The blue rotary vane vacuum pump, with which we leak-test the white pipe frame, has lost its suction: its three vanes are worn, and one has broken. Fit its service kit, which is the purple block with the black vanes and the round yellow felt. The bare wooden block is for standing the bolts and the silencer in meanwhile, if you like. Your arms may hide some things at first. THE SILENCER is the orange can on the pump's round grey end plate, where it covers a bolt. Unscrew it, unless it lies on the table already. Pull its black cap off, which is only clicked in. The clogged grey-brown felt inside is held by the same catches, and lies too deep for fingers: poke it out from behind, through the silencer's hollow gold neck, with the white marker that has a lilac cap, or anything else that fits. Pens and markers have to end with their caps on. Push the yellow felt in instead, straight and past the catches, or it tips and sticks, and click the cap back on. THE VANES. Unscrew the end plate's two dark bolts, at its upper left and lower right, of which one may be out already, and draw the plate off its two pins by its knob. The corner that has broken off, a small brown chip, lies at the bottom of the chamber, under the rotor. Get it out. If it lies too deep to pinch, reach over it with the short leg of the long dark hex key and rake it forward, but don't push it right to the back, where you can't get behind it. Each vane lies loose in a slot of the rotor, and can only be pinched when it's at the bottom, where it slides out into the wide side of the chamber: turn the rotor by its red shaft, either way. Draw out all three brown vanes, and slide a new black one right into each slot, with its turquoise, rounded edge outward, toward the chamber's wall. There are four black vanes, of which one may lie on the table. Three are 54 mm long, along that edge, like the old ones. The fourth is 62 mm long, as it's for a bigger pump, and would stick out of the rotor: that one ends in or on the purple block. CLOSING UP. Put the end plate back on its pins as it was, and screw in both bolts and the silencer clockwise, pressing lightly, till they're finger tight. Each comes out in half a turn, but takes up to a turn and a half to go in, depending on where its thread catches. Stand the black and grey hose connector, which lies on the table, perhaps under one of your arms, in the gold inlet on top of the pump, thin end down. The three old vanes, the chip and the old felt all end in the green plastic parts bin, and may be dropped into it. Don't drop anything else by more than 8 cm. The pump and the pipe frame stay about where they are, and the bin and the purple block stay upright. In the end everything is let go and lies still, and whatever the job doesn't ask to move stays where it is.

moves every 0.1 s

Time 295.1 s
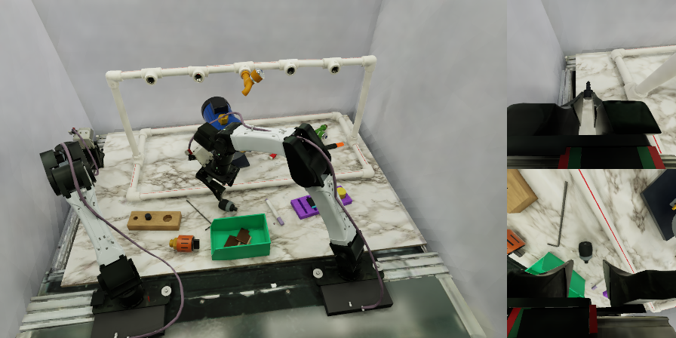C544 R473702433473595516546499589058 L353701484499517599600500501016

R505513490497499495500
R505513489497499495500
R506512490497499495500
R506510492497499496500
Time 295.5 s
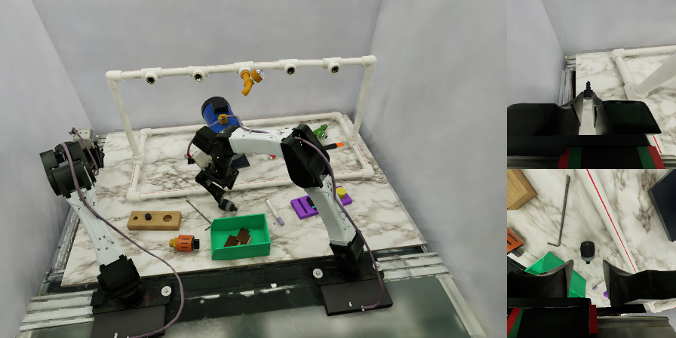C544 R473704431475596514545499589058 L353701484499517599600500501016

R505505496498500498500
R504501499
R504499499
R502498500
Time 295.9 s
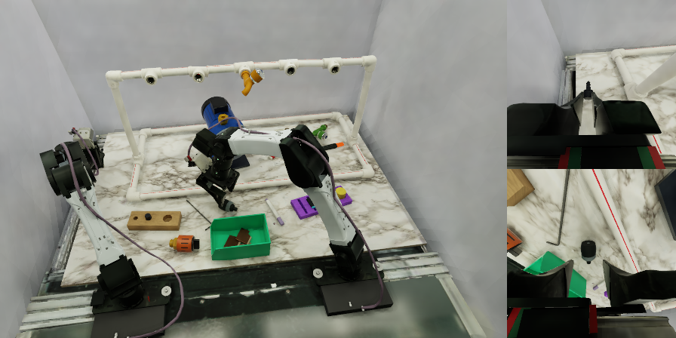C544 R474705430476596513545499589058 L353701484499517599600500501016

R502498500
R501498500
R500498500
R499498500
R499498500
R499498500
R500498500
R500498500
hold
R500498500
R500498500
R499498500
R499497501
R499497501
R499497501
R499502501
R499506501
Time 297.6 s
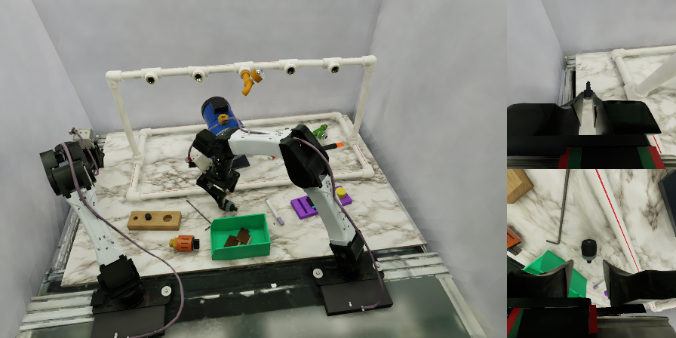C544 R474706430477597511545500589058 L353701484499517599600500501016

R499509502
R497507503
R495507504
R495508504
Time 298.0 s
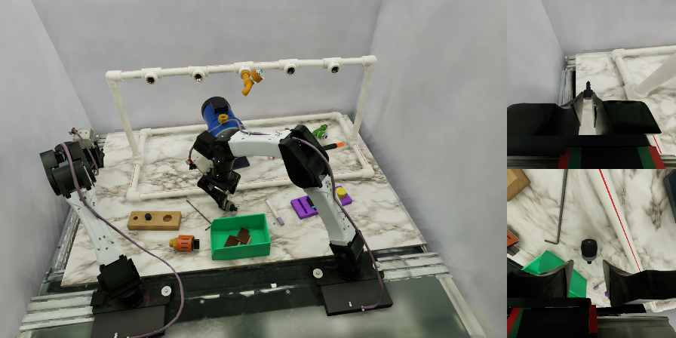C544 R475707429477597511545500590058 L353701484499517599600500501016

R496511504
R497512504
R496510504
R496508504
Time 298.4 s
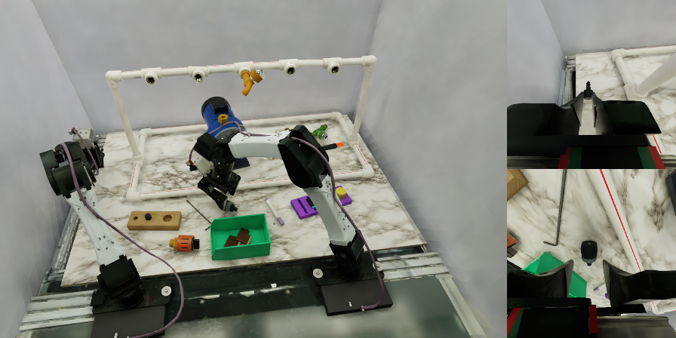C544 R475709429477597511545500590058 L353701484499517599600500501016

R496507504
R497507503
R498507503
R498507503
